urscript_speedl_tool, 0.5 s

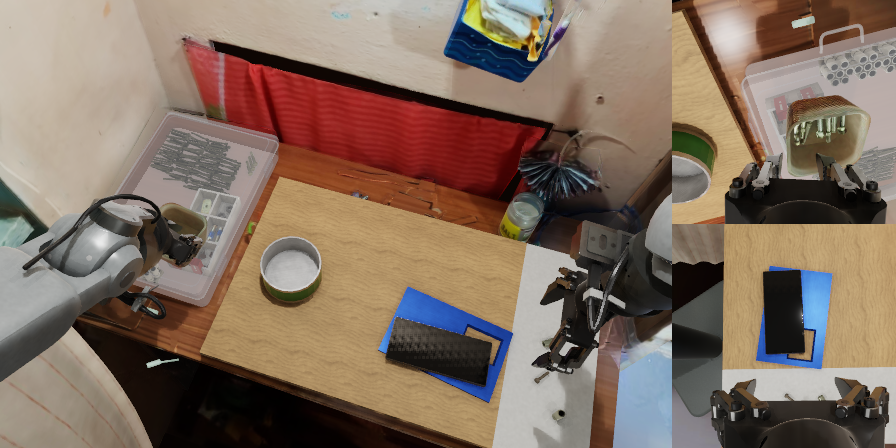R 271 712 249, -16 99 5, 30 0 95, 89. L -238 785 440, 11 85 52, -86 -19 48, 40. Camera 896, 0 86 51, 100 0 0

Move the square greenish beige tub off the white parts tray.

speedl(in_tool([0.000, 0.000, 0.000, 0.00, 0.00, 0.00]), a=5) # right
rq_move(0) # right
speedl(in_tool([0.009, -0.010, 0.023, -0.01, -0.01, -0.04]), a=5) # left
rq_move(147) # left
